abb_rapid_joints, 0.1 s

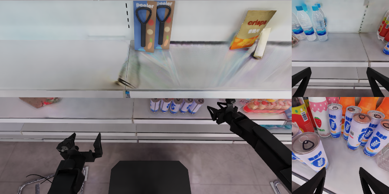R joints 1 34 18 -69 -26 15 -1, 521 -330 107, 82 30 -48, 36 -93 4, 59. L joints -38 -8 6 107 9 -3 0, 347 265 187, 94 1 -35, 1 -100 -1, 99. Torso joints 0. Base. Camera 218 23 717, 51 0 -86, 0 -100 0
T_ROB_R: MoveAbsJ [1.3,34.4,17.7,-69.0,-26.0,15.4,-1.4], vmax, fine, tool0;
T_ROB_R: g_MoveTo 59.0;
T_ROB_L: MoveAbsJ [-38.1,-7.7,5.8,106.9,8.7,-2.8,0.1], vmax, fine, tool0;
T_ROB_L: g_MoveTo 99.1;
Set_torso [0.0];
Set_base [0.0,0.0,0.0];

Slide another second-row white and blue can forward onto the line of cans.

T_ROB_R: MoveAbsJ [1.3,31.4,15.4,-69.5,-26.9,9.9,0.8], vmax, fine, tool0;
